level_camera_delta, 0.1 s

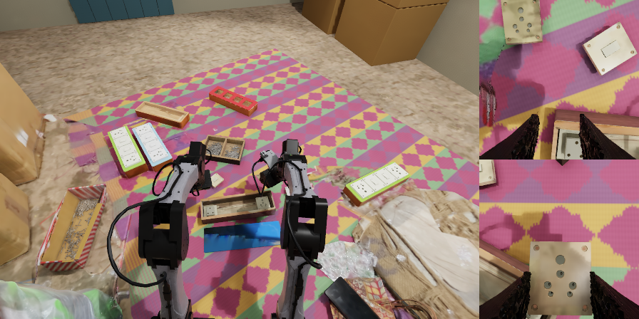R 114 778 565, -35 84 41, 81 6 58, 51. L -157 777 521, -7 94 33, 97 -1 23, 38. Camera 881, 0 76 65, 100 0 0

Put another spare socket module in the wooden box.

R478472485514520502496 L473497537505498502499
